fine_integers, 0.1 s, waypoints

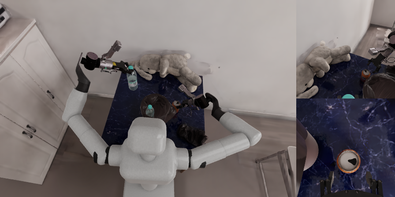R 466 -229 155, 41 37 -83, 67 -74 0, 70. L 521 136 483, 34 -76 -55, -91 -41 0, 30. Camera -195 -17 1263, 54 3 -84, 5 -100 -1
46645,-22857,15505,-26312,-10167,-7933,7004,52146,13594,48336,20003,-13022,10839,3041

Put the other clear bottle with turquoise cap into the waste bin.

46619,-22891,15507,-26325,-10016,-8057,7060,46576,2581,48407,17370,-15289,9567,0
